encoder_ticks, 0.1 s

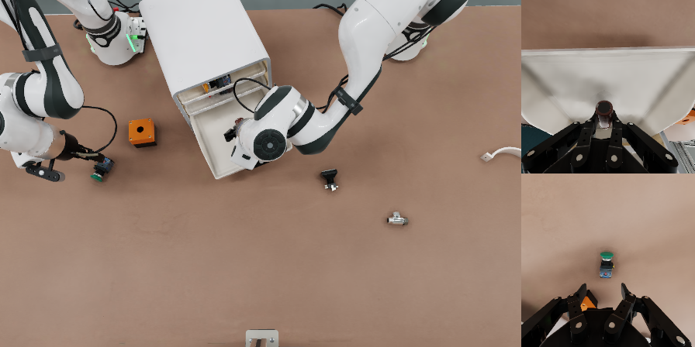R joints 4 11 -3 -132 7 130 14, 467 -507 109, -20 6 -98, -30 -95 1, 74. L joints -32 49 -20 -77 -19 109 -60, 379 -47 116, -54 -24 -80, 39 -92 1, 30. Camera 865 30 1038, -34 -2 -94, 0 100 -2
2096,2169,2009,551,2125,3530,2205,74,1690,2603,1817,1171,1831,3287,1362,30

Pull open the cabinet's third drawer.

2091,2186,2008,568,2131,3535,2191,74,1673,2633,1826,1205,1853,3285,1351,0
